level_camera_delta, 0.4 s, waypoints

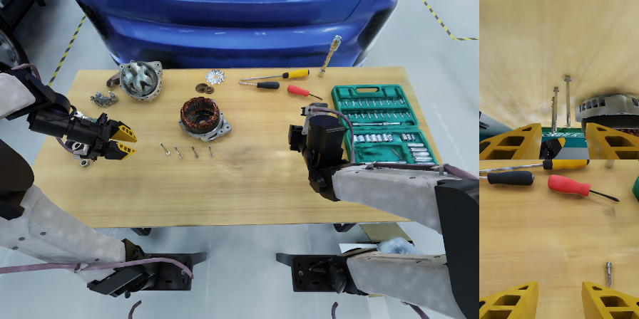R 188 484 325, 5 50 86, 100 -2 -5, 30. L -303 468 256, 62 78 8, -14 2 99, 31. Camera 557, 0 91 41, 100 0 0

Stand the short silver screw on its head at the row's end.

R546496528501514502501 L500500500500500500501
